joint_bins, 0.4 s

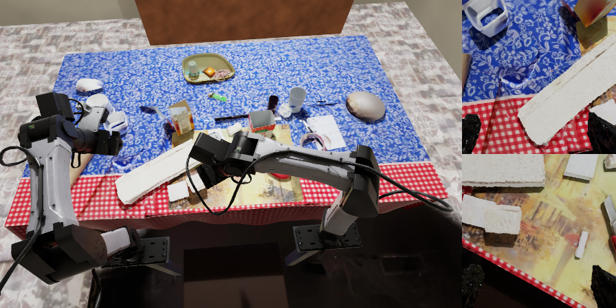R joints 67 96 87 -60 16 36, 191 24 180, 39 20 -90, 46 -89 0, 90. L joints 16 71 75 -68 11 22, 277 354 230, 46 -7 -88, -17 -99 -1, 90. Camera -150 2 871, 49 -2 -87, -8 -100 -2

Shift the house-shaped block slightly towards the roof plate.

done
